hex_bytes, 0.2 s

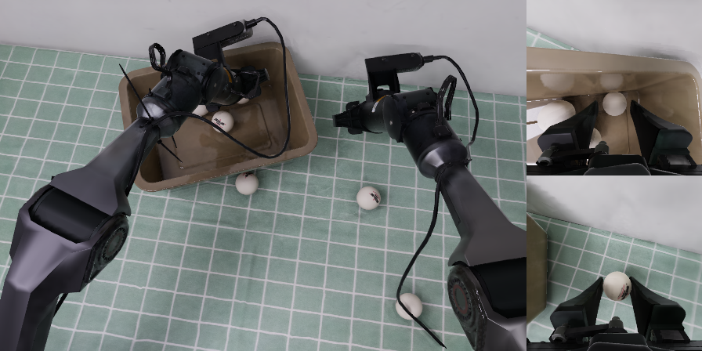R 179 712 409, -7 88 47, 99 0 14, 39. L -50 712 459, 21 87 45, 93 -32 17, 52. Camera 753, -1 93 38, 100 1 0

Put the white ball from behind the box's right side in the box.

83079A6CE81B8237F9A7D7FB7C67287F88088017A8
